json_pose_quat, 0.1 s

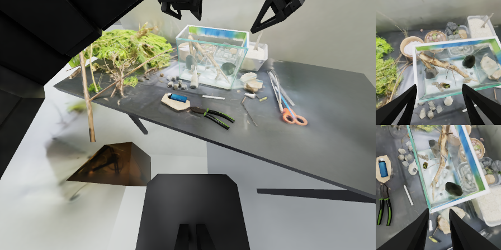R 630 -176 209, 34 41 -85, 81 -58 4, 30. L 697 24 217, 57 -36 -74, -46 -89 9, 70. Base. Camera 221 24 326, 51 1 -86, 1 -100 0
{"right": {"position": [0.630, -0.176, 0.209], "rotation": [0.109, -0.851, -0.445, -0.256], "gripper": 0.030}, "left": {"position": [0.697, 0.024, 0.217], "rotation": [0.124, 0.910, -0.204, 0.340], "gripper": 0.070}, "base": [0.000, 0.000, 0.000]}

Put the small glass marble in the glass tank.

{"right": {"rotation": [0.109, -0.851, -0.445, -0.255], "gripper": 0.031}, "left": {"position": [0.696, 0.026, 0.217], "gripper": 0.071}}
